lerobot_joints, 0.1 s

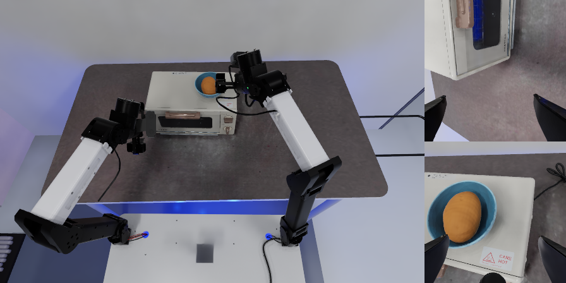R joints 26 103 119 -55 3 18, 452 -97 321, 69 29 -67, 20 -96 -21, 87. L joints -19 75 75 -53 -11 75, 330 225 239, 62 0 -78, -78 0 -62, 87. Camera -128 -34 917, 50 1 -86, 1 -100 -1
{"right_j1.pos": 26.4, "right_j2.pos": 103.3, "right_j3.pos": 119.0, "right_j4.pos": -54.9, "right_j5.pos": 2.7, "right_j6.pos": 18.0, "right_grip.pos": 99, "left_j1.pos": -18.7, "left_j2.pos": 75.0, "left_j3.pos": 75.0, "left_j4.pos": -53.2, "left_j5.pos": -11.2, "left_j6.pos": 74.8, "left_grip.pos": 99}

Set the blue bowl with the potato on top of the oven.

{"right_j1.pos": 26.4, "right_j2.pos": 101.7, "right_j3.pos": 117.9, "right_j4.pos": -55.9, "right_j5.pos": 2.8, "right_j6.pos": 18.1, "right_grip.pos": 100, "left_j1.pos": -18.7, "left_j2.pos": 75.0, "left_j3.pos": 75.0, "left_j4.pos": -53.2, "left_j5.pos": -11.2, "left_j6.pos": 74.8, "left_grip.pos": 100}
